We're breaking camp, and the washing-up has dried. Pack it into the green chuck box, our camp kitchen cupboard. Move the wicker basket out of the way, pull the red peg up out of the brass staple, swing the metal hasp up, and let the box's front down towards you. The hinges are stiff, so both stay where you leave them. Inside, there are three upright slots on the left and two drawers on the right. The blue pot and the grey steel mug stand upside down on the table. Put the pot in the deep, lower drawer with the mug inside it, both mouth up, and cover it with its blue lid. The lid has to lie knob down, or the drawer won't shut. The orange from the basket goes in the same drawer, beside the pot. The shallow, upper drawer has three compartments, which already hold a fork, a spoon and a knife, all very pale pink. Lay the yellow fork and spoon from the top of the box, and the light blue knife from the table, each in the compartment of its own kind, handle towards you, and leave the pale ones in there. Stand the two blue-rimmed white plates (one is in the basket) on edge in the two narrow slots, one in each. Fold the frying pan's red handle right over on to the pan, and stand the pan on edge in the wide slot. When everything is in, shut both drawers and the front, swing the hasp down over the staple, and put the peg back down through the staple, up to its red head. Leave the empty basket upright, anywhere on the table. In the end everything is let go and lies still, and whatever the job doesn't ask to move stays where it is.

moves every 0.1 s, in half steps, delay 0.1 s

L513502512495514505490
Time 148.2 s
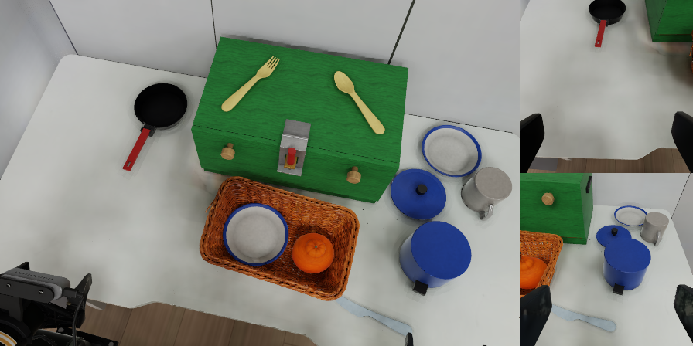C565 R564684266519547586598494482100 L415690295515561578598500481100

L523502524488526513490
L536504533485536517486
L540500536488540519490
L547496537492542518486
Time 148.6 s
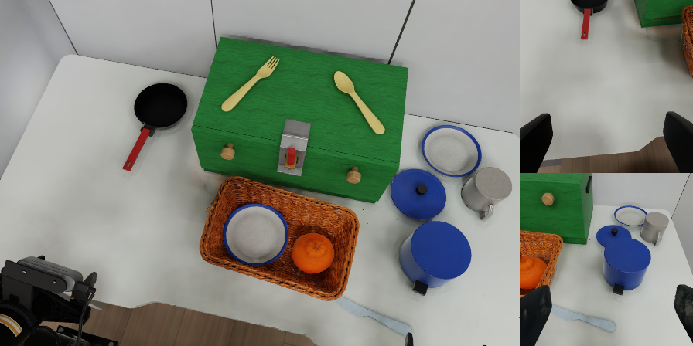C565 R564684266519547586598494482100 L418692298522568570594504467085

L551496536492542518490
L556496535492540520486
L560498534492538518490
L568500531492536520486
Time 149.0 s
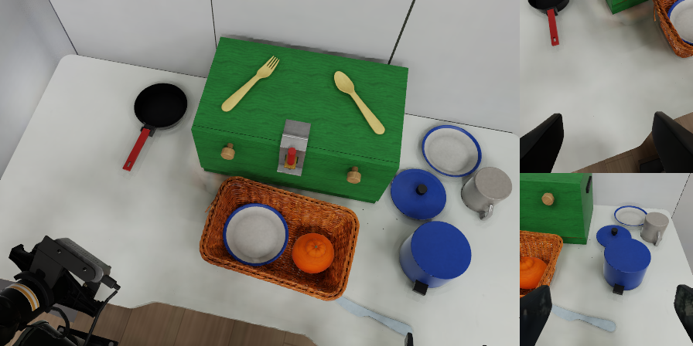C565 R564684266519547586598494482100 L426693303528576558582512444067

L573502528494540520490
L580506522494538520486
L580508522494536522490
L589510516495538524485
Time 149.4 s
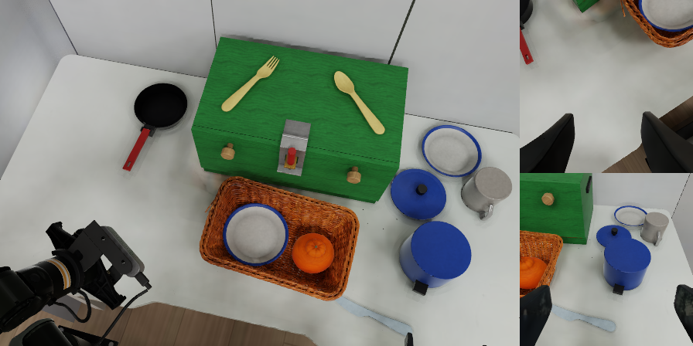C565 R564684266519547586598494482100 L438696306529584546566517427049

L591510514496538521489
L566504511499524513495
L565508507501524512492
L574512503499528516492
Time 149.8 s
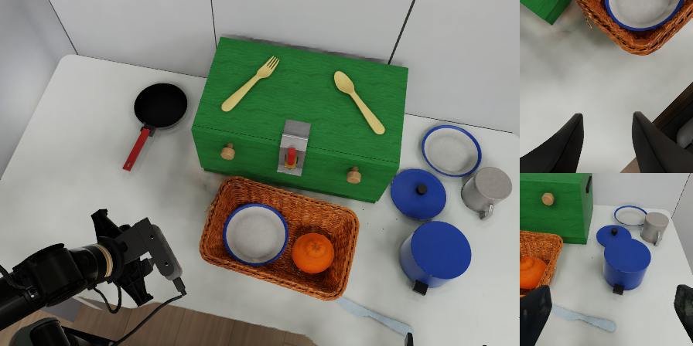C565 R564684266519547586598494482100 L450698307526589538549521415036

L566510503501524514495
L570512502501526514500
L575518498501528516500
L571514497501526516500
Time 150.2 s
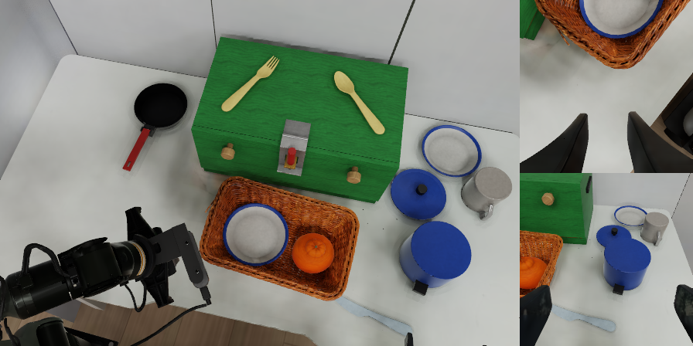C565 R564684266519547586598494482100 L460702307522592532534524409030

L574518495503526516500
L580522491503528516500
L574522491503526516500
L575524488503526516500
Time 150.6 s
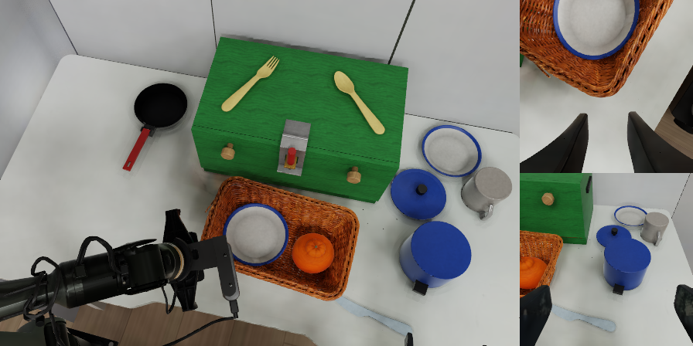C565 R564684266519547586598494482100 L471706306516594529518527405030

L579526487504526518500
L575528486506526517500
L574530484506526517500
L572532483506526519500
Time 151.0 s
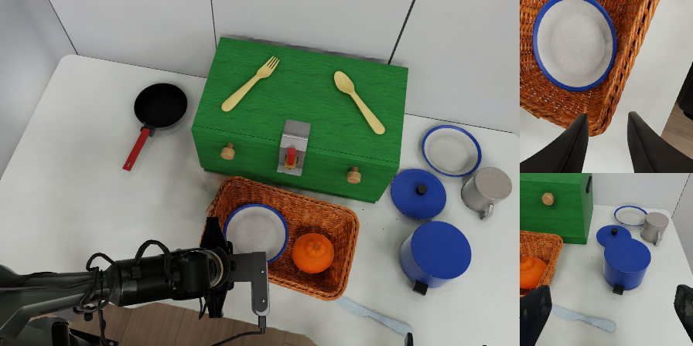C565 R564684266519547586598494482100 L484711304512595529502529404030

L568532482506524517500
L546522486505518513500
L536518488504514511500
L533516491504514509500
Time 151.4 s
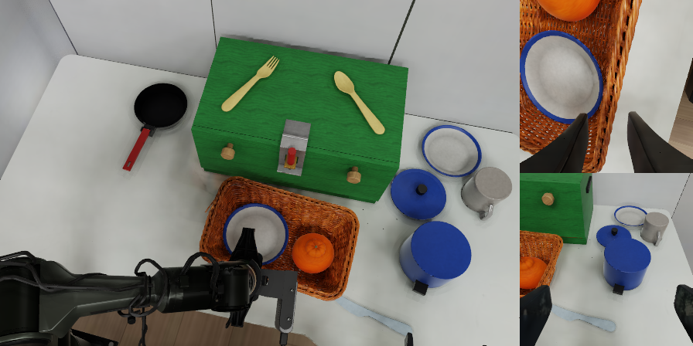C565 R564684266519547586598494482100 L494717301508595529487530406030

L532516489504512509500
L529514490504512509500
L523512491504510507500
L519508494503508505500
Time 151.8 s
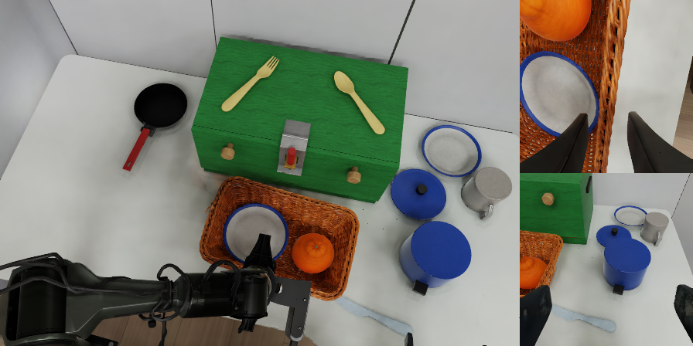C565 R564684266519547586598494482100 L499720299506595530480531407030

L517508494503506505500
L517506494503506505500
L517506494503508505500
L515506495503506505500
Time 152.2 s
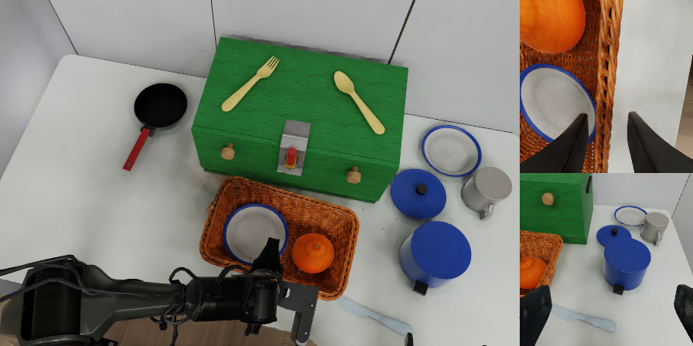C565 R564684266519547586598494482100 L502722298505595531477531408030

L509504496503504504500
L504500497
hold
hold
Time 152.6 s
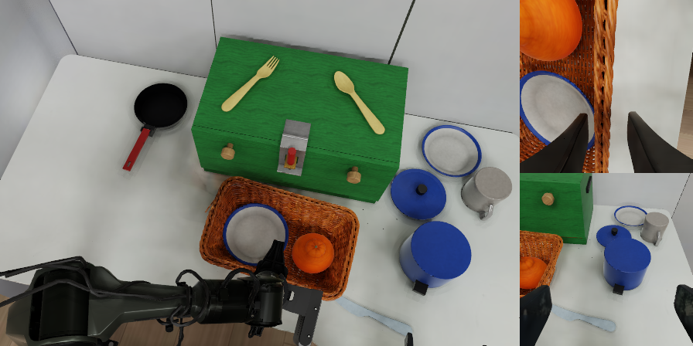C565 R564684266519547586598494482100 L503722298505595531474531409030

hold
hold
hold
hold
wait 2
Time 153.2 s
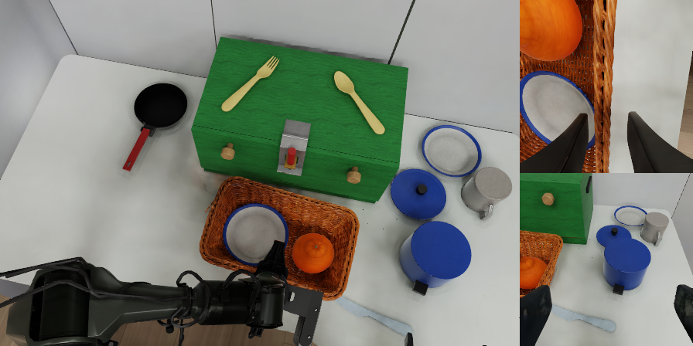C565 R564684266519547586598494482100 L503722298504595532474532409030

hold
L502518510500504500500
L501532516
L500534518500506502500
L498538519
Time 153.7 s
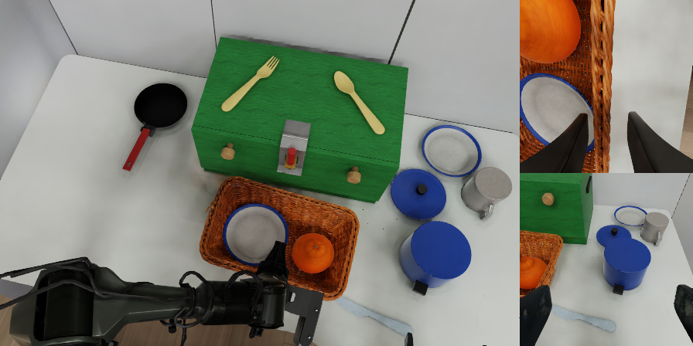C565 R564684266519547586598494482100 L503724298504595532472532409030

L497534517
L497532515
L499526513
L498522511
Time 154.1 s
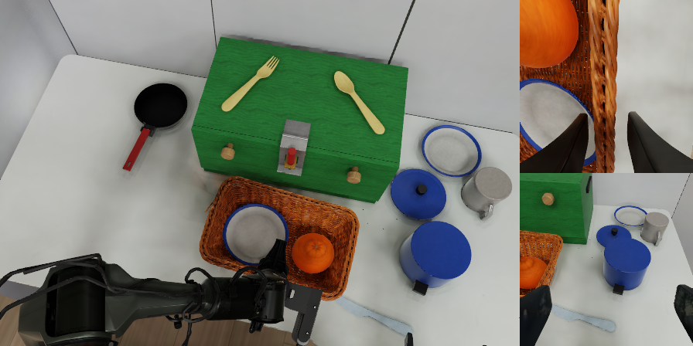C565 R564684266519547586598494482100 L503729301504595532471532410030

L496522511
L496524511
L496524511
L496522509
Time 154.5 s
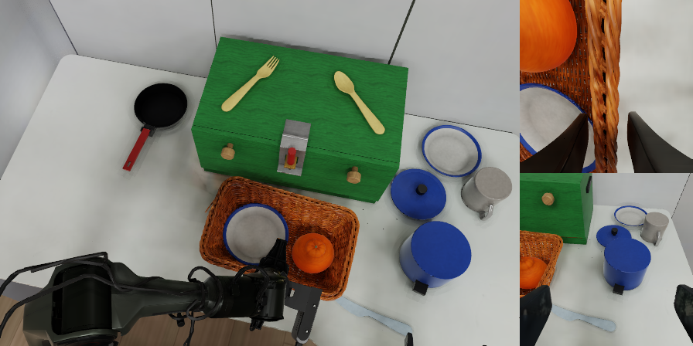C565 R564684266519547586598494482100 L504731302504595532470532410030

L495516507
L495512505
L495510505
L495508505
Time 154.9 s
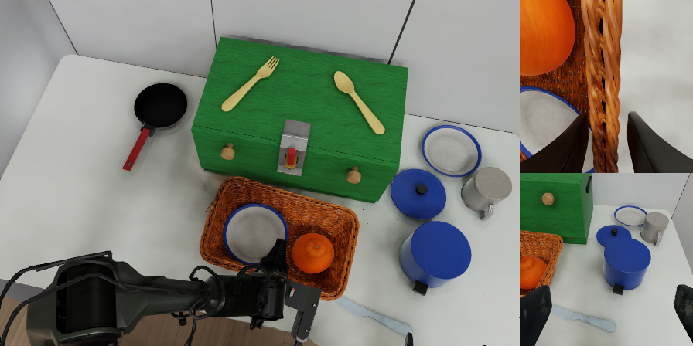C565 R564684266519547586598494482100 L504733302504595532470532410030

L495508505
L495508503
L496506503498500498470
L498504502498500498470
L500500500500500498484
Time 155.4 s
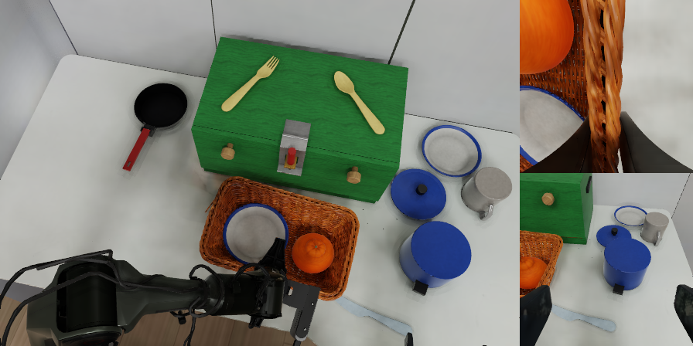C565 R564684266519547586598494482100 L503734303504595532470532410013

L500500498500500500489
L500500498500500500489
L500500498500500500489
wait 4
R492498530502494502485 L493486495
R484498559503488504485 L486470493
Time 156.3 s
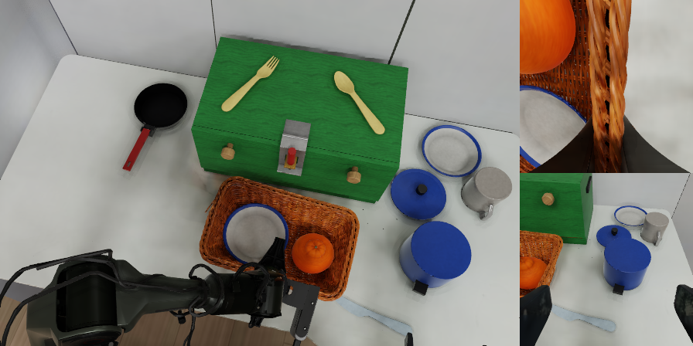C565 R564684266519547586598494482097 L503734303504595532470532410011

R478496582505482505492 L482458492
R484494569505486503500 L490456492
R482496571507486505485 L485450495
R477498576507484505485 L477448497501498496490
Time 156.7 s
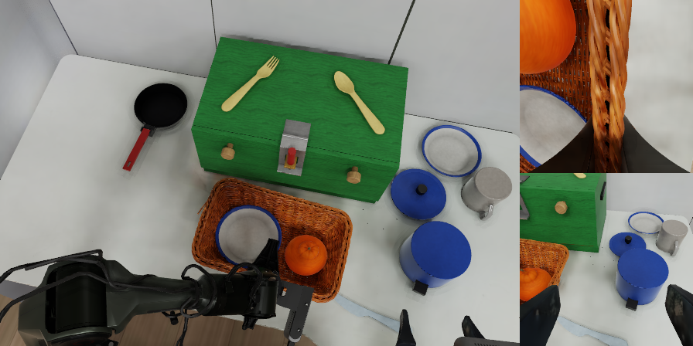C565 R562683276511546588599497489082 L499732302502595531471530409011

R475500587509482506492 L469444498501498496490
R481498567507486505500 L478452501503498495490
R479498568509488504485 L464460503503494495490
R476500572509488504485 L448466507503492495490
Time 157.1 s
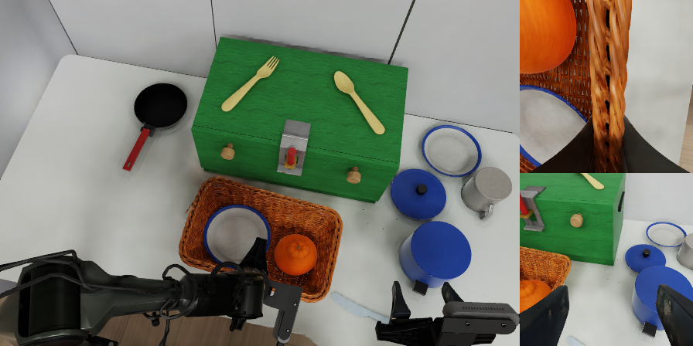C565 R558684288502544590600501497067 L493728300501595530472529409011

R471504584509486504492 L435468510503488495490
R477500564509490502500 L454470514503490493490
R475500565511492502484 L452470516505488493490
R469504568511492502484 L446470517505488493490
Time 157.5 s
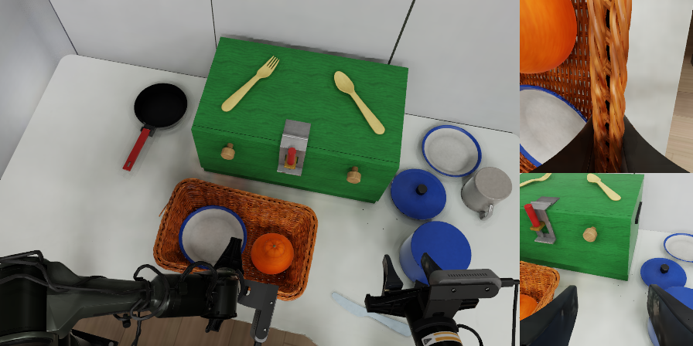C565 R554685299495541591600504504052 L482726300498595530476528407011

R462506580511492502492 L434472516505486493490
R472502559509494502500 L454474516505490493490
R467502558509498502488 L453476518505490493490
R458500564511500502488 L447474519507490492490
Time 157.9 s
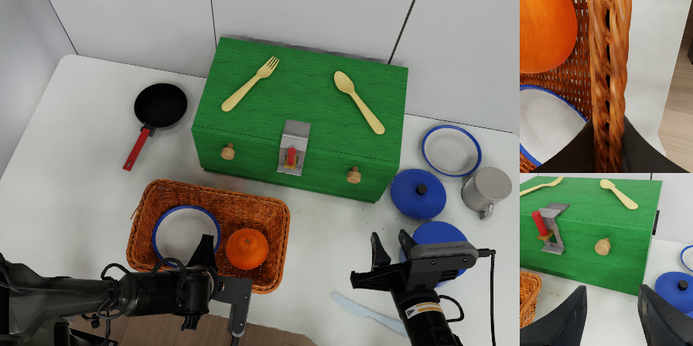C565 R548687309489538592599505510038 L470725301495596529483528406011

R450498574513500501494 L436474517507488492490
R469492558512502499500 L453476518507490492490
R464492554512504498500 L451478519505490495490
R451494557512502498500 L445476520505490495490
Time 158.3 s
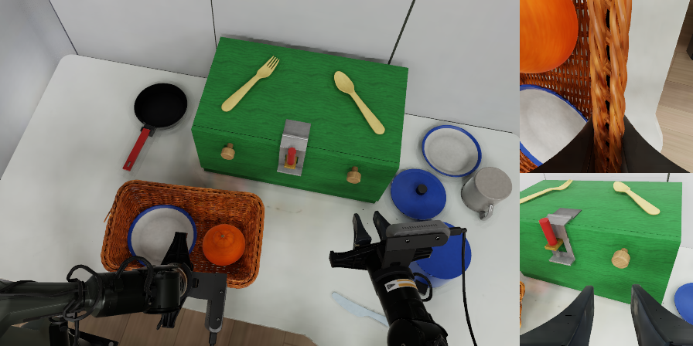C565 R541690319488536593599506511029 L459724302495595529489529405011

R440498564513502495500 L430476519505488495490
R457496550512504498500 L448478515505492497490
R455496546512506498500 L446482515504492497490
R444498546513508495500 L440482517504492497490
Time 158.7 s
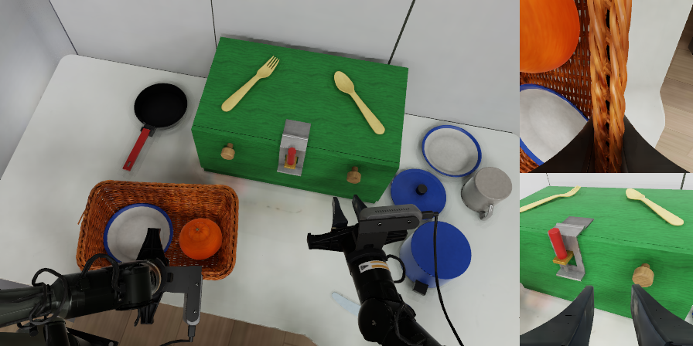C565 R532691327489532594599505510029 L449723303494595530496530405011

R433500553513508495500 L426482520504490497490
R451498541511506496500 L446484515504492497490
R448500535513508495500 L448486517504492497490
R438504534513510495500 L443488518504492497490
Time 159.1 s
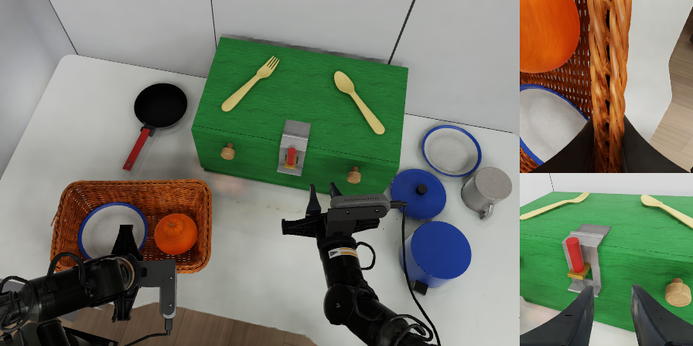C565 R523693334492528596600503507029 L437722305492595529502530405011

R426506536515510493500 L435490522504490497490
R445502528511508496500 L455488520504494497490
R473496516509506496500 L454488524505494495490
R491492508506504499500 L447488530507494494490
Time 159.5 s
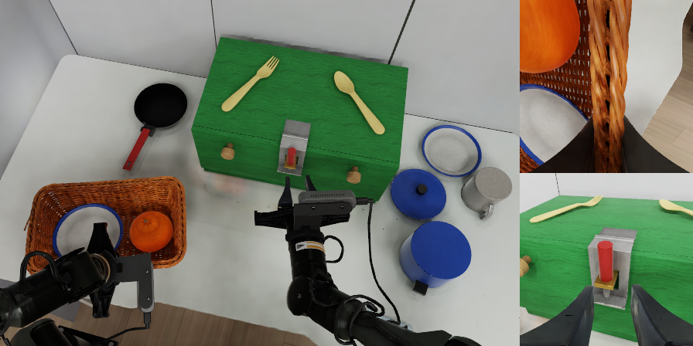C565 R512696338497524597600500503029 L426723306489596527508528404011

R499492506 L449488529507494494490
R499492504 L445488530507494496490
R497492505 L440488533507494494490
R497492505 L456486532509496494490
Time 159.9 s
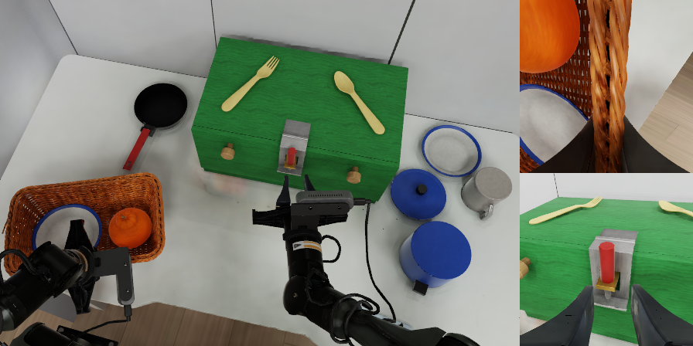C565 R512696339498523597600500502029 L415724307487596525514527405011

R499494504 L452484535511496496490
R498496502 L443484539512494498490
L455482538512496498490
L449484541512496499490
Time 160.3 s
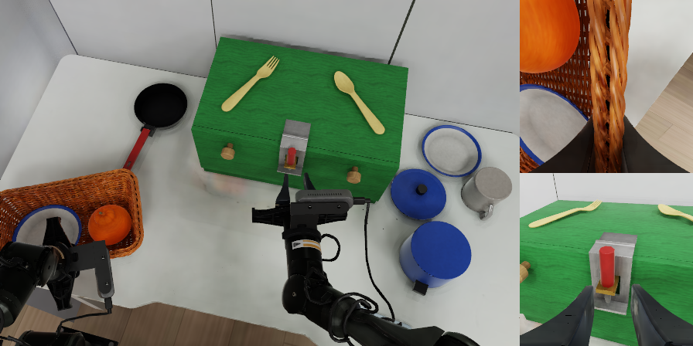C565 R512695339498521598600500502029 L405725308488596524520526405011

L440484545512494499490
L442482547514494499490
L445486548515496501490
L449490548515496503490
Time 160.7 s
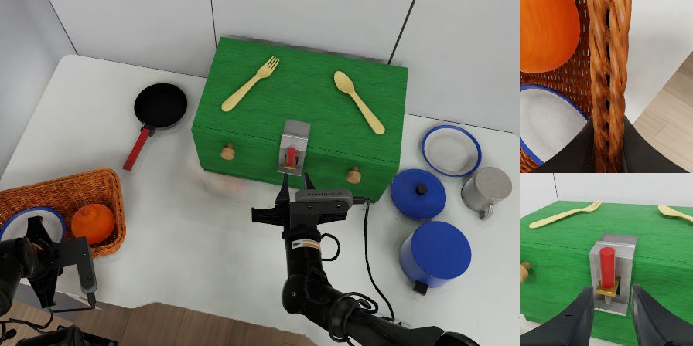C565 R512695339498521598600500502029 L397727309488597522524524406011

L456490544515496503490
L468496541515498503490
L478500539515500503490
L483502536513500503490
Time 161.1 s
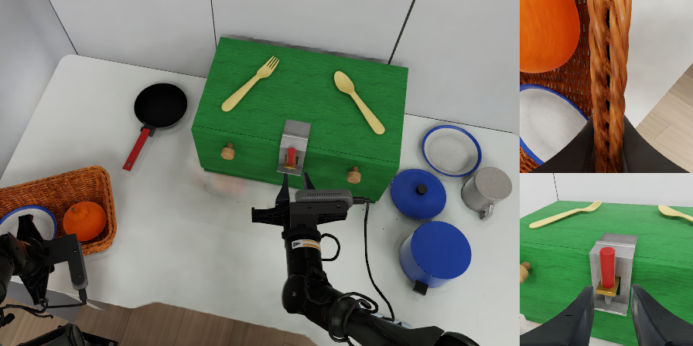C565 R512695339498521598600500502029 L392730311488597523526525407011

L488498529511498504490
L491498524511498504490
L494502520509498502490
L494506520507498503490
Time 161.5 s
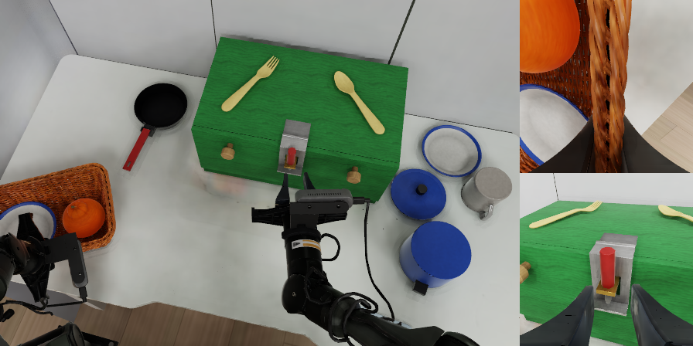C565 R512695339498521598600500502029 L391732313487596526525529408011

L494508518
L497512513
L498508509
L501506504
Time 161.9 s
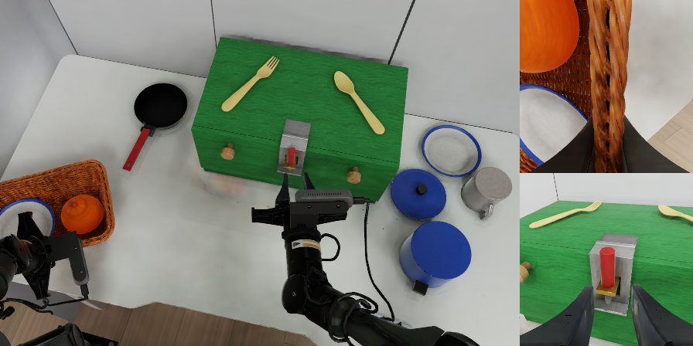C565 R512695339498521598600500502029 L390733315486595529526532409011

L502504502
hold
hold
hold
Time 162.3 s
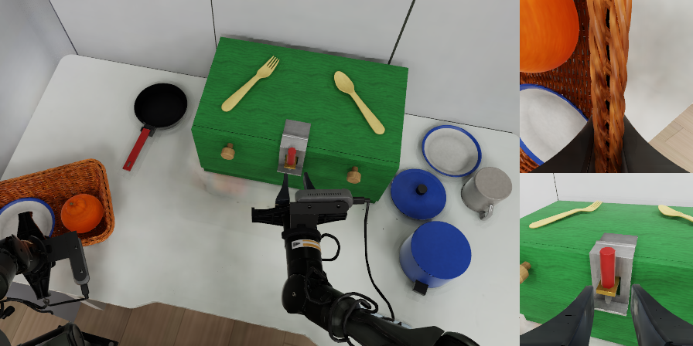C565 R512695339498521598600500502029 L390733315485594529526532409011

hold
L502502500498502498521
L502502500498502498521
L502498500500502498516
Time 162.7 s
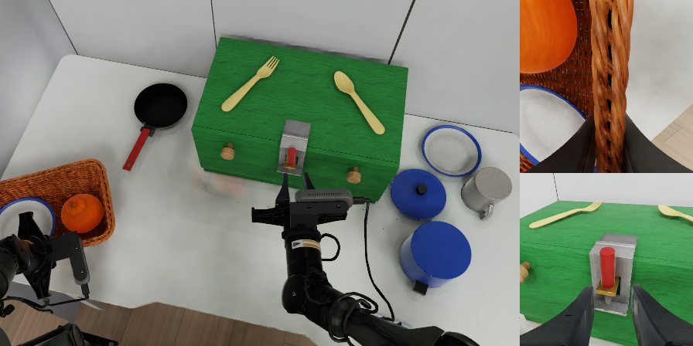C565 R512695339498521598600500502029 L390734315486595528526531409022

L501496504
L499494504
L497494505
L496496503
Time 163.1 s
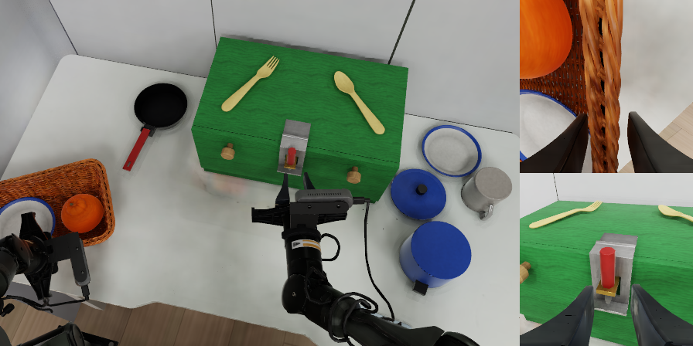C565 R512695339498521598600500502029 L391734315487595528525530408030

L496496503
L496498501
hold
hold
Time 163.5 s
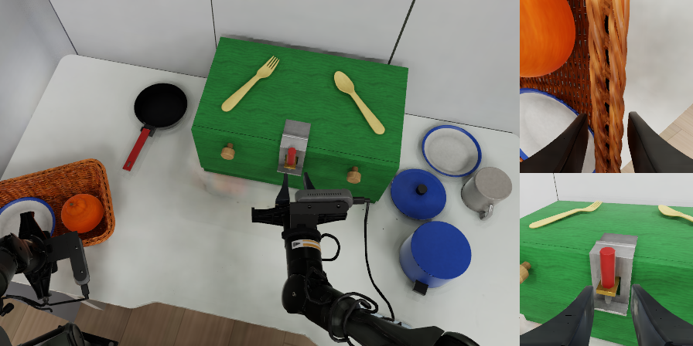C565 R512695339498521598600500502029 L390734315487595528526531408030

hold
hold
R496502519 L506470499
R492504539502498498500 L509440496502498498500
R492506549 L528426498504494491505
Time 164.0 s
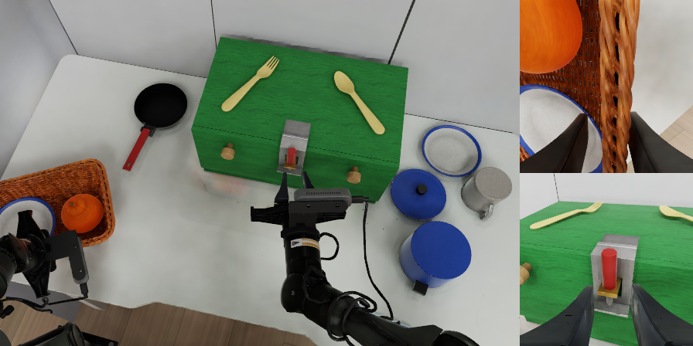C565 R511695340498521598600500502029 L390731316486594531526533409030

R496510550 L545430501505492485505
R499510533 L536454505505494487500
R500510529 L550466512508490480507
R500510531 L567470517511488473507
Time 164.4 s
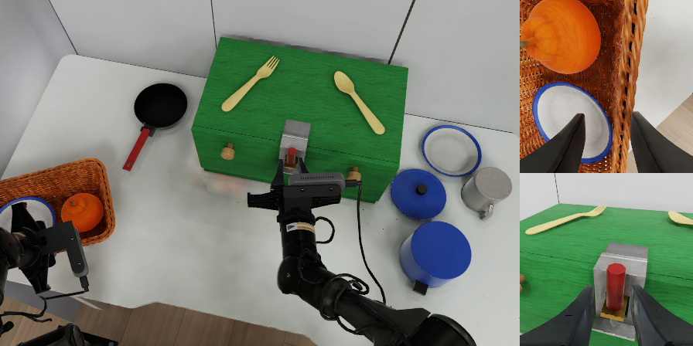C565 R510695347498520598600498503029 L395720316491594533531534411036

R501508526 L563474515511488473500
R501506516 L566478523512488471507
R502506508 L572480530513488467506
R503504504 L561482528513490473500
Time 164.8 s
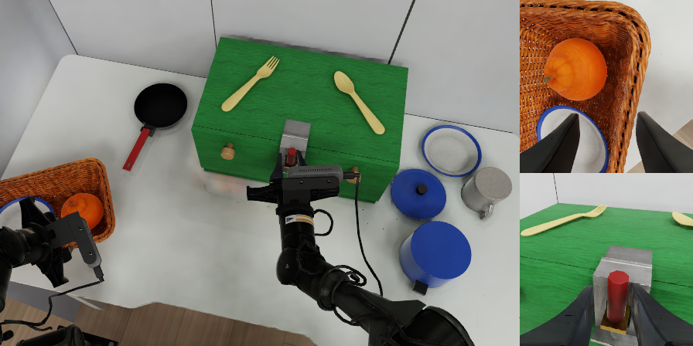C565 R510696351497520598600497503029 L405716319502592539541534415045

R505504503 L561484538515486472507
R505504503 L566486550518484470507
R505504503 L554488544515486474500
R502504502 L554496544512482471507
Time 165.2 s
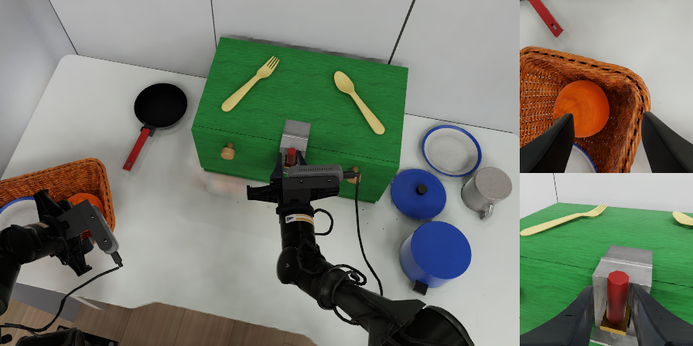C565 R510696351497520598600497503029 L415713325514587547551535421052

L562504544510482469506
L553508538509484474500
R500500500500500500471 L557510537508480472500
R500500500500500500471 L565510537508478470500
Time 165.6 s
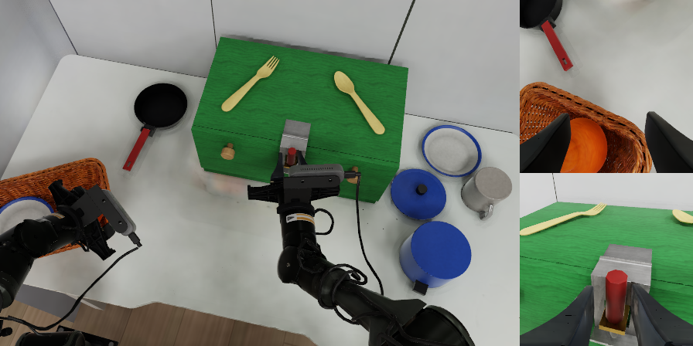C565 R510697351497521598600498503023 L424712332523581554562531428058

R500500500500500500485 L555510529505480474500
R500500500500500500486 L557506529505478474508
R498500500500500500486 L565504529504476472508
L558506523503478477500
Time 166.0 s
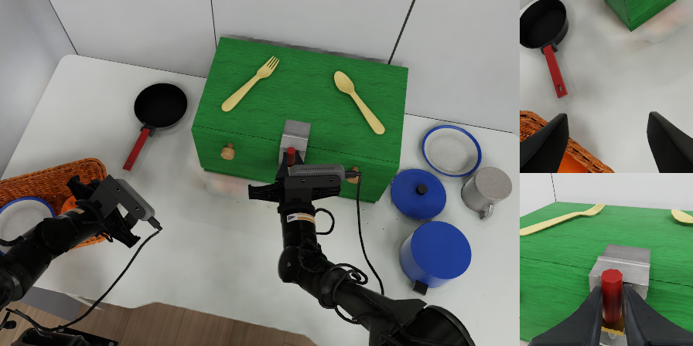C565 R510697351497521598600498503015 L434712338529574561572525436063

L558500525503474477500
L565496525505472474500
L557496521504476479500
L560486522504472481500
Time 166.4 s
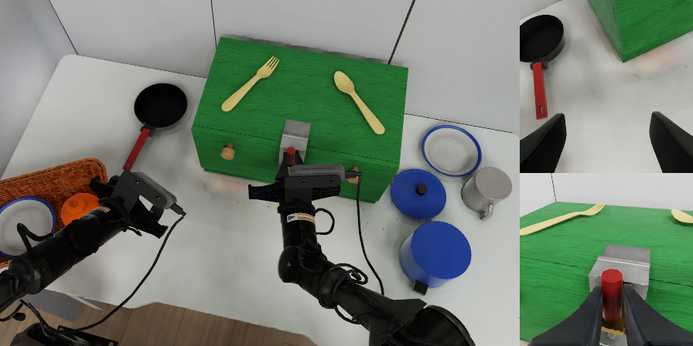C565 R510697351498521598600498503015 L445712341531568566582515445065

L560480522506474482500
L557482521507474484500
L536488515504482489500
L530490508502484489500
